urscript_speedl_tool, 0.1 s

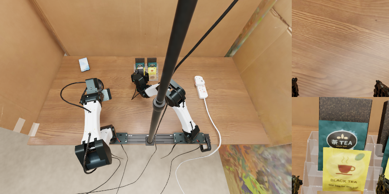R -39 806 655, -4 27 96, 100 -6 6, 74. L -277 727 410, -15 82 55, 96 0 27, 76. Camera 899, 1 88 48, 100 -1 0

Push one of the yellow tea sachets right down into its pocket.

speedl(in_tool([0.043, 0.003, -0.240, 0.00, -0.02, -0.07]), a=5) # right
rq_move(36) # right
speedl(in_tool([0.000, 0.000, 0.000, 0.00, 0.00, 0.00]), a=5) # left
rq_move(28) # left
